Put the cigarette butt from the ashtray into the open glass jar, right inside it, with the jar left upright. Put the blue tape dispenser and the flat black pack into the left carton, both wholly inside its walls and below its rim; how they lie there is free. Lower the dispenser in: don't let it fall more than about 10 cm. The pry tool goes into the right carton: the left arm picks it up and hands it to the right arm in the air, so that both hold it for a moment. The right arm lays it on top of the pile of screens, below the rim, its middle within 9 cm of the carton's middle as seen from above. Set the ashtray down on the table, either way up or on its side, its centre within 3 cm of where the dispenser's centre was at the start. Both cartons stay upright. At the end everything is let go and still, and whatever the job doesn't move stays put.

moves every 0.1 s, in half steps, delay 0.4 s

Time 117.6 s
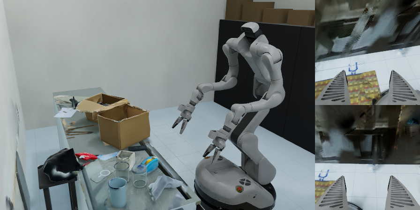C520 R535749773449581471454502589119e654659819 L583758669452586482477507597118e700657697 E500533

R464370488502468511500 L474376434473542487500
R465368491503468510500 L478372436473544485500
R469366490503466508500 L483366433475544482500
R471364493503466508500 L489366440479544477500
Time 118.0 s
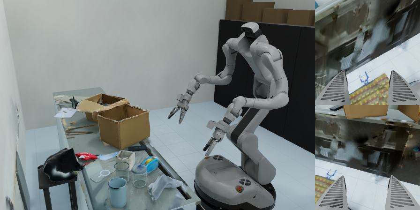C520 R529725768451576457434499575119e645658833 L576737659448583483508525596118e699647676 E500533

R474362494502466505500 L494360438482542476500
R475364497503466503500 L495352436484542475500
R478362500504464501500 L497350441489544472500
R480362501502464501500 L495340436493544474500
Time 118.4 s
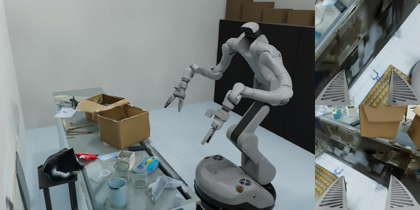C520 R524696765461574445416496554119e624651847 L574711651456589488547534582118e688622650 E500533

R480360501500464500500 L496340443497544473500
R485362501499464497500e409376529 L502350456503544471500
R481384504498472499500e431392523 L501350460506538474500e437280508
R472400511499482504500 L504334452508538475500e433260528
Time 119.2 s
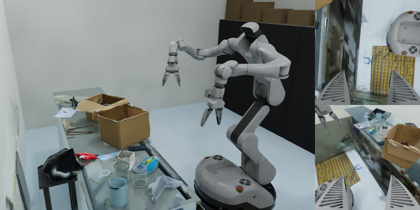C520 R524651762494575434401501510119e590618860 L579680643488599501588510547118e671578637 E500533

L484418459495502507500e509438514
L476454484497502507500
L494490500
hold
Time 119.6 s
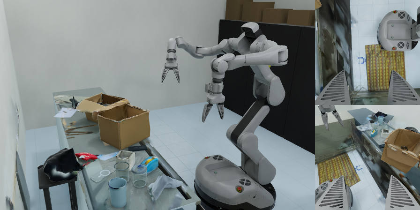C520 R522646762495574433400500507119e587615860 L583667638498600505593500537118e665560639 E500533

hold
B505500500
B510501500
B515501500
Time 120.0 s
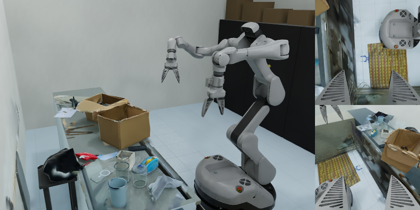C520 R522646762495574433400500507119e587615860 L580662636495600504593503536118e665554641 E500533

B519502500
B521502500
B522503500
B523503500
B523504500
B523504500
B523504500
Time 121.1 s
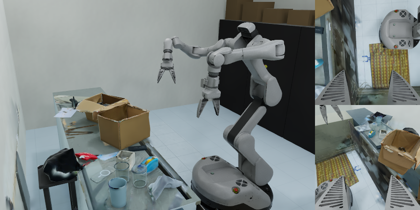C520 R513646759495574433400500507119e579615856 L571661632495600504593503536118e657554637 E500533

B522504500
B522504500
B522504500
B523504500
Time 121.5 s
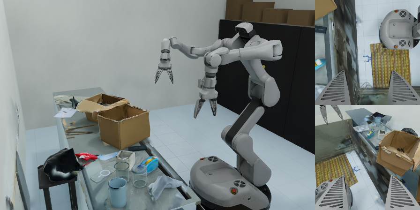C520 R510646757495574433400500507119e575615854 L567661630495600504593503536118e653554635 E500533

B523504500
B523504500
B523504500
B522504500
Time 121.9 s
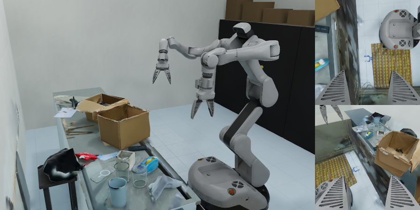C520 R505646754495574433400500507119e570615852 L563661628495600504593503536118e649554633 E500533

B522504500
B522504500
B522504500
B522504500
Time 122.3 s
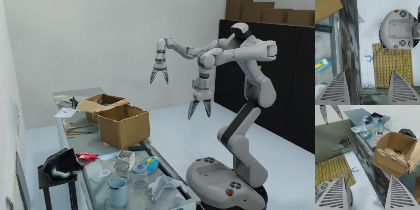C520 R500646752495574433400500507119e565615849 L558661626495600504593503536118e644554630 E500533

B523504500
B523504500
B523504500
B523504500
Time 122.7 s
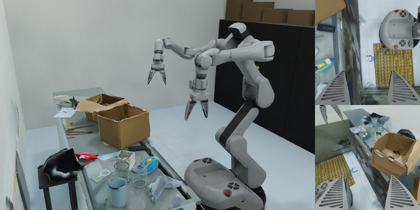C520 R496646750495574433400500507119e561615847 L554661623495600504593503536118e639554628 E500533

B522504500
B522504500
B522504500
B522504500
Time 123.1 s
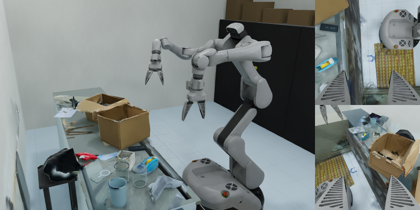C520 R491646747495574433400500507119e556615844 L548661621495600504593503536118e634554625 E500533

B522504500
B522504500
B522504500
B523504500
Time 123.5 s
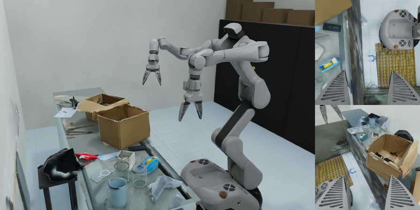C520 R487646745495574433400500507119e552615842 L544661619495600504593503536118e630554623 E500533

B523504500
B523504500
B523504500
B522504500
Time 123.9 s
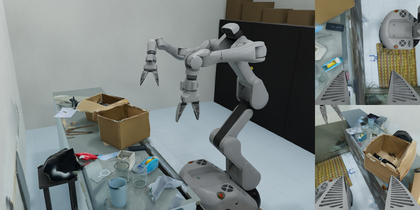C520 R482646742495574433400500507119e547615840 L539661616495600504593503536118e625554621 E500533

B522504500
B522504500
B522504500
B522504500
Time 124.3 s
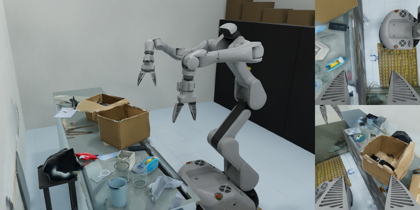C520 R478646740495574433400500507119e543615838 L535661614495600504593503536118e621554619 E500533

B522504500
B523504500
B523504500
B523504500
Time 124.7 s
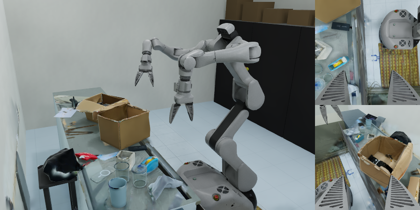C520 R473646738495574433400500507119e538615835 L531661612495600504593503536118e617554616 E500533

B523504500
B522504500
B522504500
B522504500
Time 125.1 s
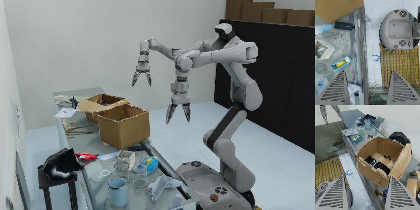C520 R469646736495574433400500507119e534615833 L526661610495600504593503536118e612554614 E500533

B522504500
B522504500
B522504500
B522504500
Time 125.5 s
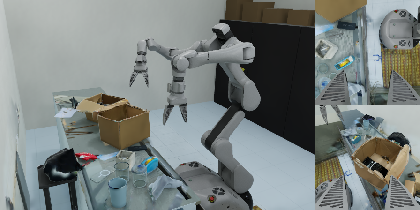C520 R464646733495574433400500507119e529615831 L522661607495600504593503536118e608554612 E500533

B523504500
B523504500
B523504500
B523504500
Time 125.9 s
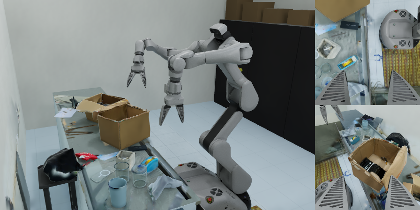C520 R460646731495574433400500507119e525615828 L517661605495600504593503536118e603554609 E500533

B522504500
B522504500
B522504500
B522504500
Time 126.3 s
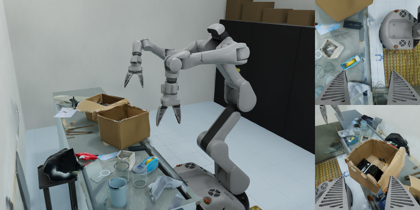C520 R455646729495574433400500507119e520615826 L513661603495600504593503536118e599554607 E500533

B522504500
B522504500
B523504500
B523504500
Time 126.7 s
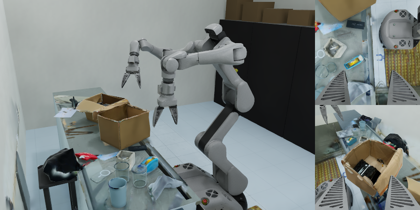C520 R451646726495574433400500507119e516615824 L508661600495600504593503536118e594554605 E500533

B523504500
B523504500
B522504500
B522504500
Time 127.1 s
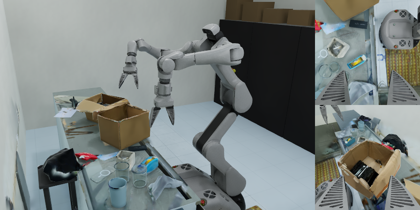C520 R446646724495574433400500507119e511615822 L504661598495600504593503536118e590554602 E500533

B522504500
B522504500
B522504500
B523504500
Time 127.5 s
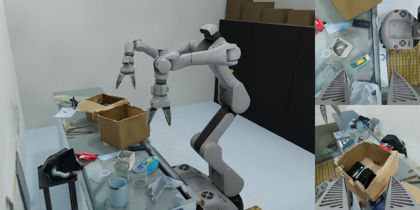C520 R441646722495574433400500507119e506615819 L499661596495600504593503536118e585554600 E500533

B523504500
B523504500
B523504500
B522504500
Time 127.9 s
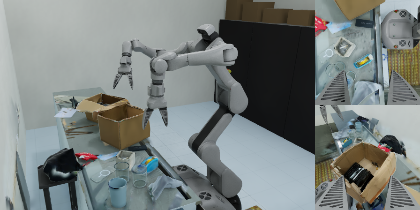C520 R437646719495574433400500507119e502615817 L495661593495600504593503536118e580554598 E500533

B522504500
B522504500
B522504500
B522504500
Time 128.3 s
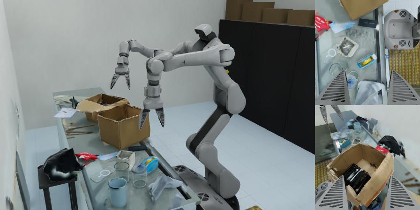C520 R432646717495574433400500507119e497615814 L489661591495600504593503536118e575554595 E500533

B522504500
B523504500
B518503500
B513503500
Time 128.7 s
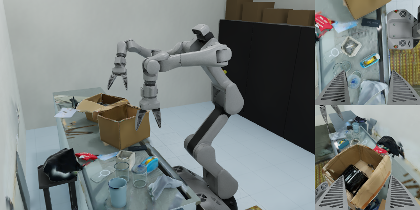C520 R428646715495574433400500507119e493615812 L486661589495600504593503536118e571554593 E500533

B508502500
B505502500
hold
hold
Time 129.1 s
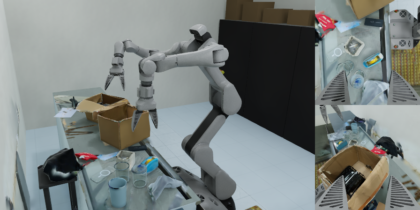C520 R424646713495574433400500507119e489615810 L481661587495600504593503536118e567554591 E500533

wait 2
L487514506497514501500
L476528512497528501500
L463550518496546499493
L453564522494560498493e421500521
L448570529494566498460e409504529
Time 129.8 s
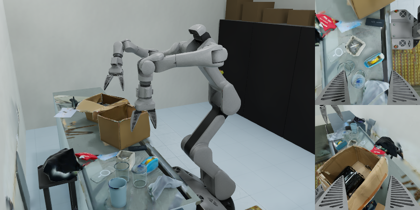C520 R422646712495574433400500507119e488615810 L480662586495600504594503535118e565554591 E500533

L441562531496568499460
L445568530497568497460
L449574532495568496460
L453574533495566496460
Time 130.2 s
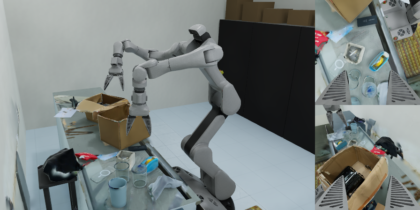C520 R422646712495574433400500507119e488615810 L470673591496600502600504495092e552556594 E500533

L454574536498564495481
L465560529500552496500
L475548525500540496500
L489528513499520497500
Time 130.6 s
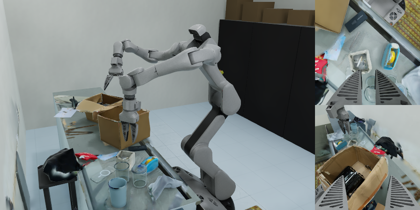C520 R423646712495574433400500507119e488615810 L459684595497600500589502454029e536561601 E500533

L499514508
L502504501
hold
hold
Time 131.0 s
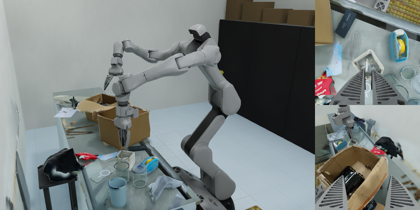C520 R422646712495574433400500507119e488615810 L452694600500600500568500427017e521570612 E500533

L499502497
L499502497
hold
hold
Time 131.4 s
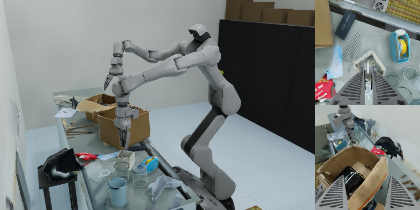C520 R422646712495574433400500507119e488615810 L452694601500600500568500426017e520571613 E500533

hold
L500526500
L498550499
L502566501
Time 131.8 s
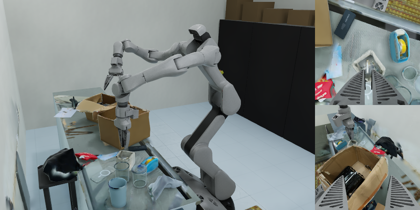C520 R422646712495574433400500507119e488615810 L452695600500600500568500427017e520571614 E500533

L505574504
L506560507
L506544507
L502528505
L502520505
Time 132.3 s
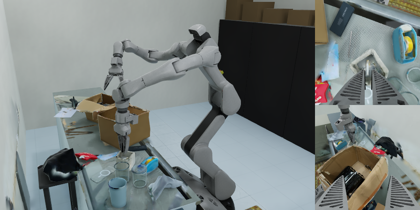C520 R422646712495574433400500507119e488615810 L451706599499600499568500427017e517578617 E500533

L502514505
L503512503
L503506503503500499495
L503504503503500499495
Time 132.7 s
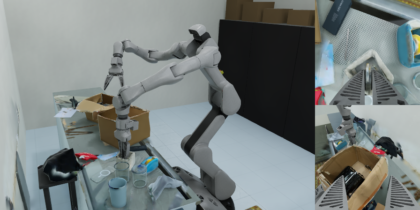C520 R422646712495574433400500507119e488615810 L451712600499600499568500427017e514584621 E500533

L503504503500500500491e501502496
L500502504500502500493e505496491
L500500500 B500500500
L500500500
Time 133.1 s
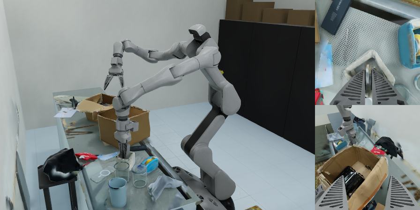C520 R422646712495574433400500507119e488615810 L452714599500600500568500427014e513586623 E500533

hold
L500502506
L503502503500500500508
Le511488478
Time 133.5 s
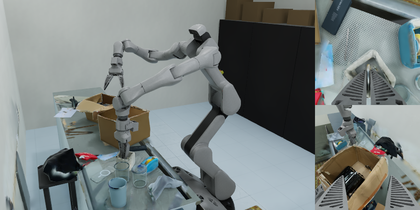C520 R423645712495574433400499507119e488615810 L451714600499600500568500427006e513586623 E500533

Le507492483
hold
hold
L499474502
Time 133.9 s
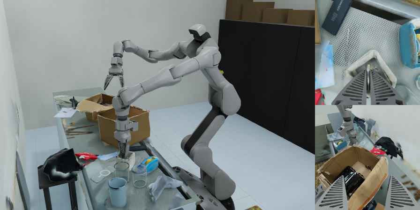C520 R423645712495574433400499507119e488615810 L451714600500600499568500426006e513587624 E500533

L499448502
L498418478499500504500
L498402461497498507500
L502432417493498512500
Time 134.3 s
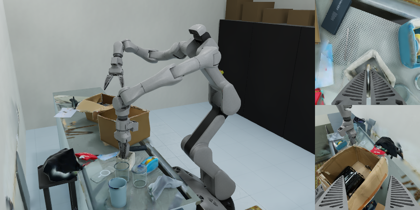C520 R423646712495574433400500507119e488615810 L452712601500600500568500426006e515583620 E500533

L506468384488498515500
L516486375488496515500
L514486381490498515500e554492450
L512488404490498513500
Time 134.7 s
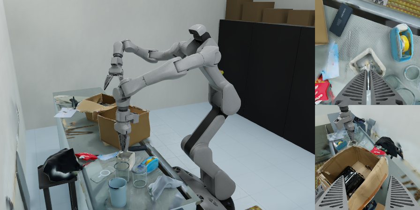C520 R423646712495574433400500507119e488615810 L451697593495600497567501426006e522573611 E500533

L520502433495498509500
L509502465
L502500488
hold
